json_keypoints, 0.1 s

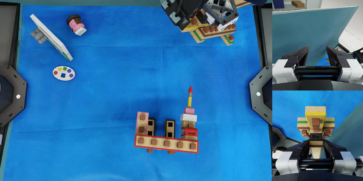R 184 -180 208, 10 -16 -98, 86 51 0, 31. L 283 28 419, 66 -73 -20, -68 -69 25, 47. Camera -163 15 770, 23 -1 -97, 0 -100 1
{"right": {"points": [172.3, -160.3, 325.6, 162.3, -192.5, 207.7, 205.9, -166.7, 207.9]}, "left": {"points": [204.3, 115.1, 443.6, 260.0, 4.8, 427.7, 306.1, 51.0, 411.1]}}

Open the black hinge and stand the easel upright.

{"right": {"points": [195.7, -198.6, 337.2, 191.5, -208.8, 217.2, 208.8, -198.8, 217.5]}, "left": {"points": [204.4, 115.1, 443.5, 259.9, 4.6, 427.6, 306.3, 51.1, 411.0]}}
